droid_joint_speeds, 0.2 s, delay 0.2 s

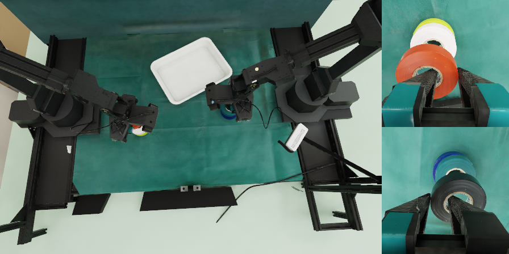R joints 9 -5 35 0 60 5, -48 -182 106, -1 0 -100, 100 7 -1, 22. L joints -19 -6 35 0 61 -5, -91 198 101, 0 2 -100, -97 24 1, 25. Camera -315 -11 807, 28 -1 -96, -6 -100 -1

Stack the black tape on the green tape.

[-0.03, 0.16, 0.07, 0.00, -0.23, -0.03, 1.00, -0.01, 0.20, 0.02, 0.00, -0.22, -0.01, 1.00]
